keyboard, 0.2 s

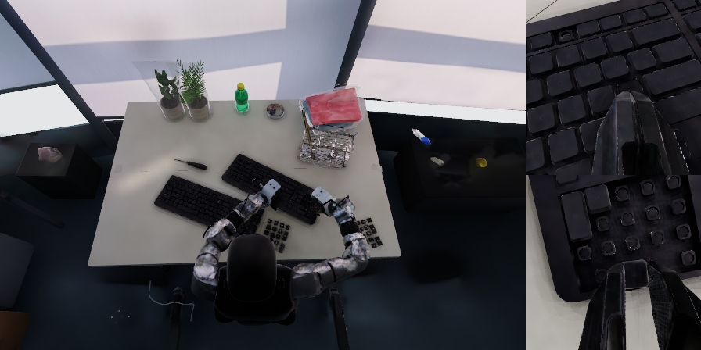R 229 1087 420, -38 87 31, 65 1 76, 15. L 73 1107 500, 59 58 56, 68 2 -73, 0. Camera 1129, 1 89 46, 100 -1 0

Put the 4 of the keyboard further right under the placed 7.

R> d22 r1 s15 e5 x15
